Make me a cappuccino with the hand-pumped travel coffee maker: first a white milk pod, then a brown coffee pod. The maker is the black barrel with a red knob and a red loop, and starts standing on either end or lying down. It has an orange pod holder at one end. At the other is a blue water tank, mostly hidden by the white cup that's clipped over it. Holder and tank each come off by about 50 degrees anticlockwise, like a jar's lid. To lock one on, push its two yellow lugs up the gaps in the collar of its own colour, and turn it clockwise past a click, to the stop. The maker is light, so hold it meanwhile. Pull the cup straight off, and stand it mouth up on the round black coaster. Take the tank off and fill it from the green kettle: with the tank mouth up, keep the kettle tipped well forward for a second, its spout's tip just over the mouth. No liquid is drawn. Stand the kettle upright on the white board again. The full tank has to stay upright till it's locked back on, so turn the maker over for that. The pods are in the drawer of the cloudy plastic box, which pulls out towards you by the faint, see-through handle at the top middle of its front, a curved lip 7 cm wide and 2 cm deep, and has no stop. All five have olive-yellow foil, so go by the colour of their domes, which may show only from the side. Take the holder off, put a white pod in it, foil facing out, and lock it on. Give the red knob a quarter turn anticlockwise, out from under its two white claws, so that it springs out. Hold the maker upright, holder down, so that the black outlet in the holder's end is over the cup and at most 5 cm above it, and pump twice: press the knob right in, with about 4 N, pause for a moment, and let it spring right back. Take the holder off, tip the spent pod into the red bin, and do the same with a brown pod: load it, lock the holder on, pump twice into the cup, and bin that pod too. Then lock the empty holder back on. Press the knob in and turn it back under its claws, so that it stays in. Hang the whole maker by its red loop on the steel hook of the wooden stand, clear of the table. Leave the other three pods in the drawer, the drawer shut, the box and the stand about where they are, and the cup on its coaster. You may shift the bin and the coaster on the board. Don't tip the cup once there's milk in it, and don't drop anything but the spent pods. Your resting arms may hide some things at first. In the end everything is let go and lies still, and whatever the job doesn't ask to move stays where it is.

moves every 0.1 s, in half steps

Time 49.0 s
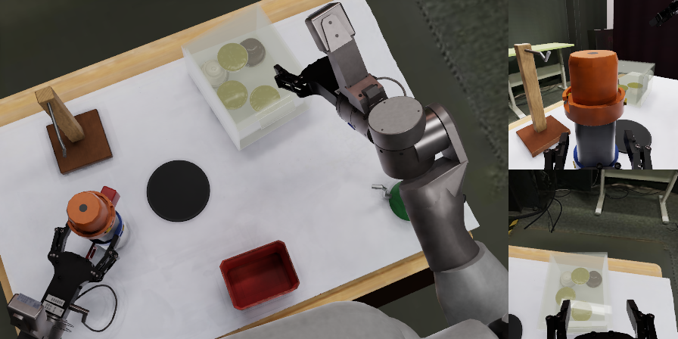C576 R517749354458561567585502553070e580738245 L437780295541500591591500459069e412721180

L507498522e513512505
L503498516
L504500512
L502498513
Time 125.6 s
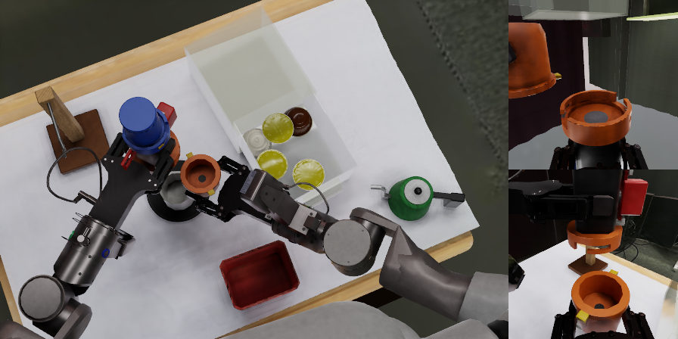C576 R479772312415528545547499588052e603728248 L464743322546500589411501546048e397709199

R549506475
R551506475498502499490
R560502472
R569510465
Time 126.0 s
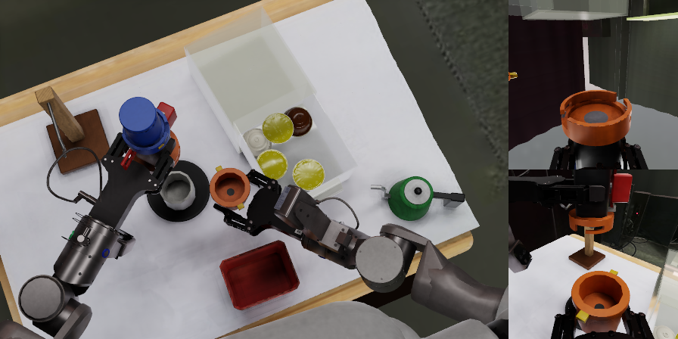C576 R488772308416527546548499588052e611723245 L464743322546500589411501546048e397709199

R549508475
R549506475499502497490
R559502472
R568508464
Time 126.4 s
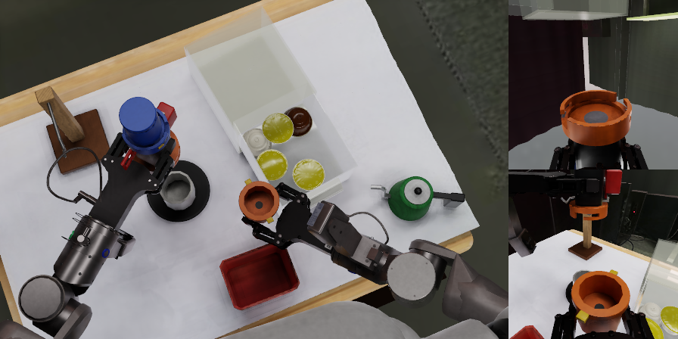C576 R501773302416527547549499587052e619714242 L464743322546500589411501546048e397709199

R549508475e527466484
R548514477498502499490e520472484
R558518474
R566530470
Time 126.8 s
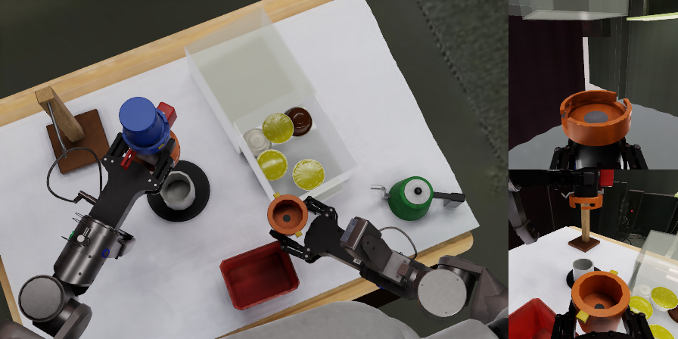C576 R510775298416527548550500587052e623708240 L464743322546500589411501546048e397709199

R559542476499502497490
R553552480
R548556483
R539562486499502497490
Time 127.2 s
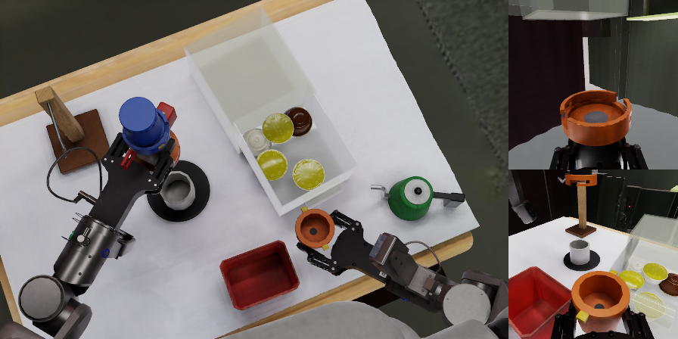C576 R522785293417527549551500586052e624707238 L464743322546500589411501546048e397709199

R530566492
R523560495
R520548498
R511540500
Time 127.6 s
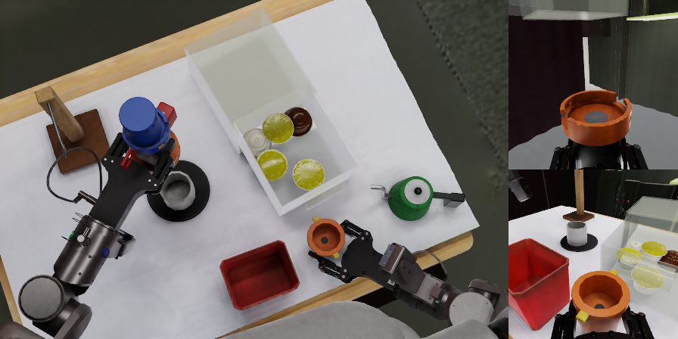C576 R527796292418528549551500586052e620712237 L464743322546500589411501546048e397709199

R506534502
R502528501
R502522501
R502518501
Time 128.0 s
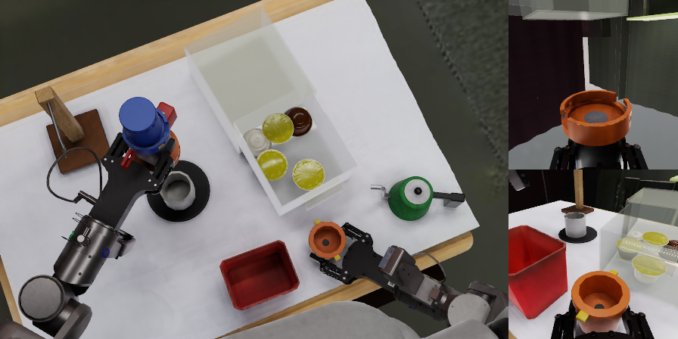C576 R528801292418528549551500586052e617715237 L464743322546500589411501546048e397709199

R502514501
R500514500
R500514500
R500512500
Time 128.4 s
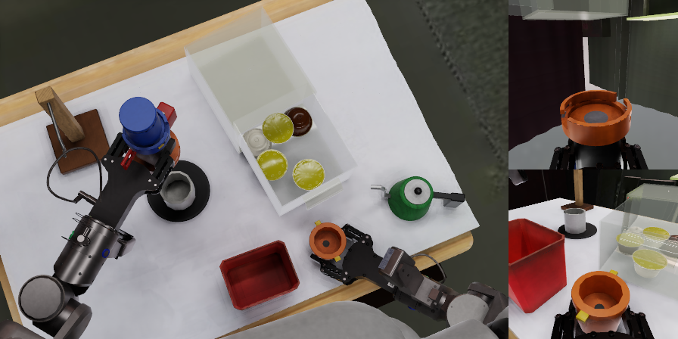C576 R528804292418528549551500586052e616717237 L464743322546500589411501546048e397709199

R500510500
R498506499500502500518
R498504499500502500518
R500504500500500500514
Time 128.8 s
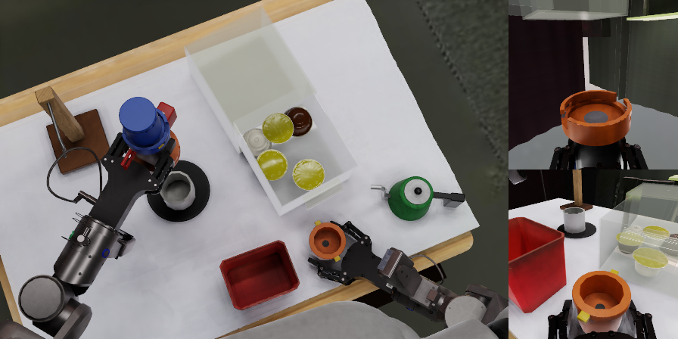C576 R528805292418527550552500585067e615718236 L464743322546500589411501546048e397709199

hold
hold
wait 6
R525490483499502497500
R547480468497502497500
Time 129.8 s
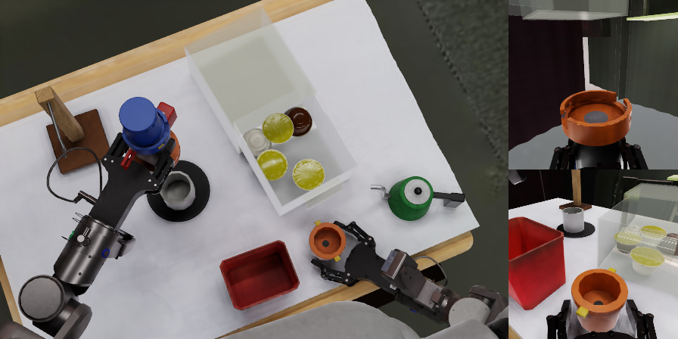C576 R529804292418528551552500585069e616717236 L464743322546500589411501546048e397709199

R551480463
R537474466488504487500
R526466469479510480500
R512454472478510479496
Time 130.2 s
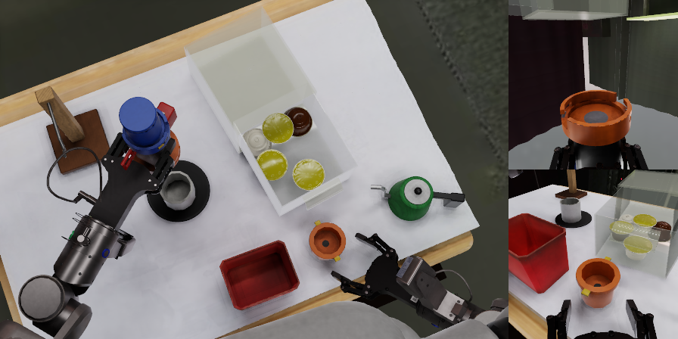C576 R538799286423539551556502583069e625705235 L464743322546500589411501546048e397709199

R507458479476510477500
R500456500476508477500
R495460515476508477500
R491458533478508478500
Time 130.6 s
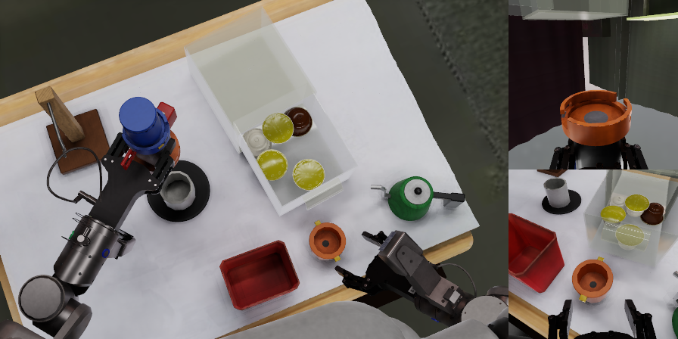C576 R539792287439564547564506576066e632691243 L464743322546500589411501546048e397708199

R488460540478508478500
R487460550478508478500
R484460558480508478500
R481456567482508479500e485538512
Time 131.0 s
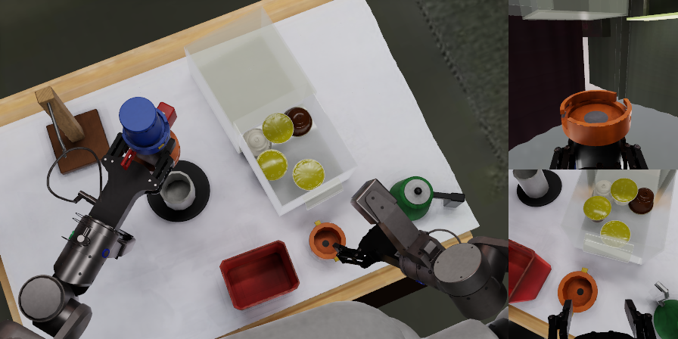C576 R539787295456583536571507570066e632691251 L464743322546500589411501546048e397708199

R479456571482510479500e473568503
R474456576484512480500
R469458578484512480500
R457464580483512481500
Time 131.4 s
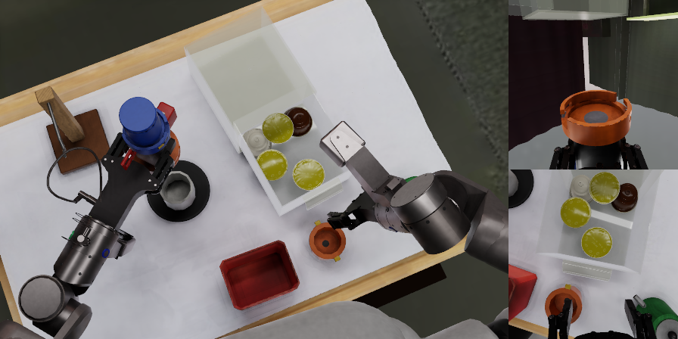C576 R537782306477595523577504563066e622709254 L464743322546500589411501546048e397708199

R448470582485512482500e393600588
R434482572486512487500e408548625
R447496566487510483500e442482666
R447498560490508486500e456444669
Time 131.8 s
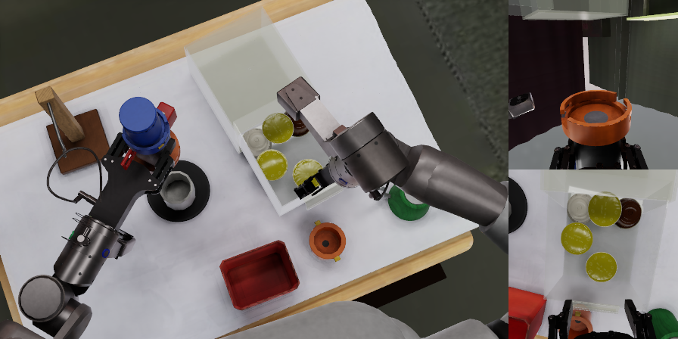C576 R525781316487599511583505556066e606719273 L464743322546500589411501546048e397708199

R480494550500504487500
R493508532503500492500
R494524511e490490522
R493528502e494484523
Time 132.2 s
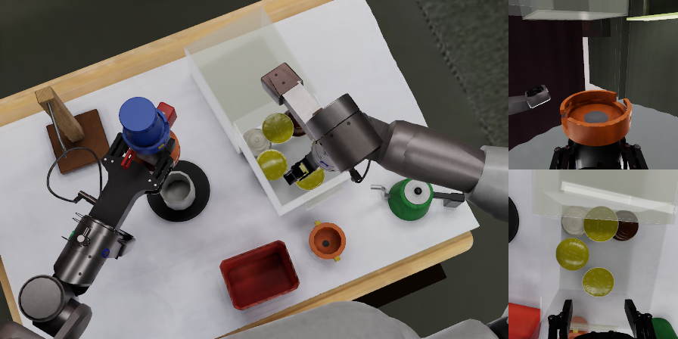C576 R523784320491599511583501555066e602714286 L464743322546500589411501546048e397708199

R499520508501502496500
R500516506
R497514503e495484520
R497514503e498478525
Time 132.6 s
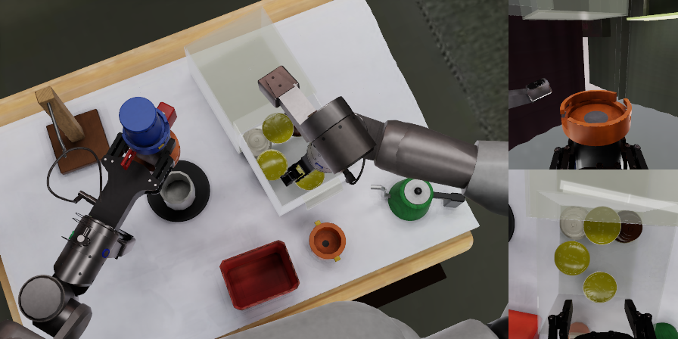C576 R522787321492599510584501555066e601712288 L464743322546500589411501546048e397708199

R503512510501500498500
R500512506
R499508504
Re497486516
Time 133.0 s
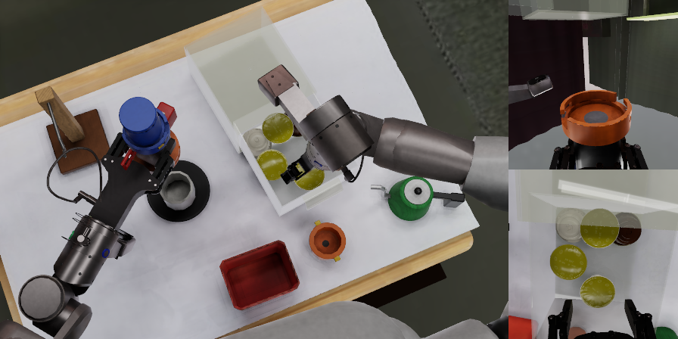C576 R522789322493599510584501554066e601711290 L464743322546500589411501546048e397708199

Re499484516
R504498506
hold
hold
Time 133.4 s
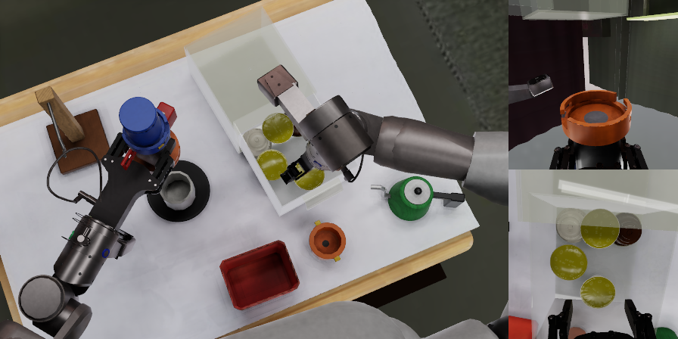C576 R522789322493599510584500555066e601709292 L464743322546500589411501546048e397708199

hold
R500520500
R501536498
R503540492
R502534494
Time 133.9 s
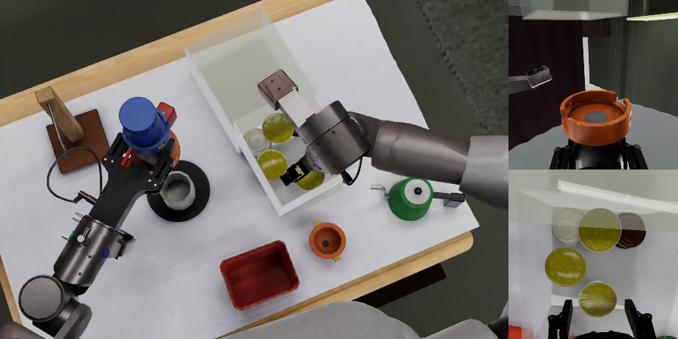C576 R522794322493599511584500554066e600710291 L464743322546500589411501546048e397708199

R501526496e493498508
R502522494e493496508
R504514501
R501514503
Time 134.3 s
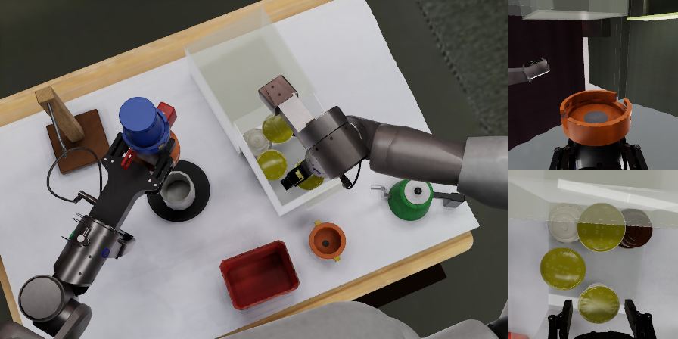C576 R523799322493599510584500554066e600710292 L464743322546500589411501546048e397708199

R500512500
R499512497
R499514497
R499510496
